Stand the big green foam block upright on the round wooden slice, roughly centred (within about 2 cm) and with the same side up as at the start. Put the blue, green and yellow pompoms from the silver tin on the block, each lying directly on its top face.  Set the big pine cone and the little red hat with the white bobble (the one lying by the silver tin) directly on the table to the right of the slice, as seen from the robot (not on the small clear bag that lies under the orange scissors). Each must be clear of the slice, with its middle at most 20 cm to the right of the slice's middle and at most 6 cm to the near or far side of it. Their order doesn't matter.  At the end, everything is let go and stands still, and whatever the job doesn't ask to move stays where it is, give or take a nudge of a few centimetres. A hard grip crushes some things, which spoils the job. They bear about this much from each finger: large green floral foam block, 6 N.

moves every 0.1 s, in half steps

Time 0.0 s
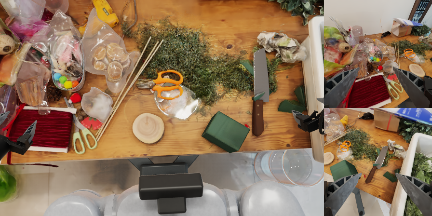C579 R602705294477583551591500542082e610652184 L400704283526558577595499469083e415662163

Le498470502
Le496440504
L500504496e495426508
L500506496e497426512
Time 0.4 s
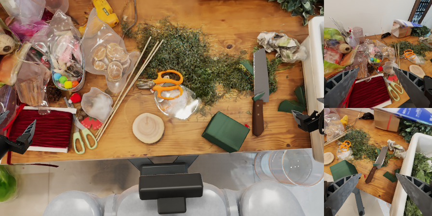C579 R602705294477583551591500542082e610652184 L400703283526557578595499469083e415653164

L500506496e496426518
L500506496e496426522
Le497420528
Le499414534
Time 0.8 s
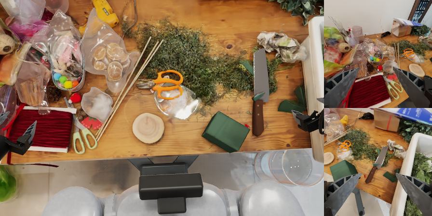C579 R602705294477583551591500542082e610652184 L400704283526558577595499469083e414641167

Le498412542
Le499410548
Le501412552
Le502414559
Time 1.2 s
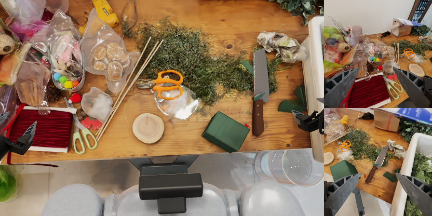C579 R602705294477583551591500542082e610652184 L400704283526558577595499469083e415628173

Le502418564
Le503422569
Le505426573
Le504430577
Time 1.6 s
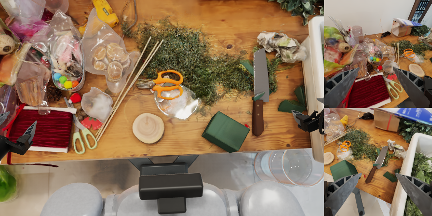C579 R602705294477583551591500542082e610652184 L400704283526558577595498469083e415617183

Le506434581
Le508438585
Le507444589
Le509448591
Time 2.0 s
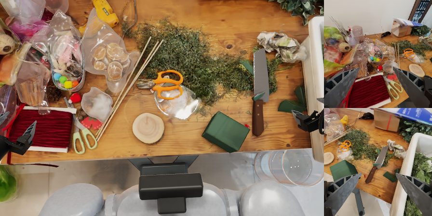C579 R602705294477583551591500542082e610652184 L400704283526558577595498469083e416608194

Le508460579
hold
L500500504
L500498504
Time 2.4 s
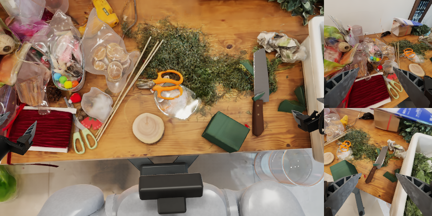C579 R602705294477583551591500542082e610652184 L400704283526559577595498469083e417604200

hold
hold
hold
hold
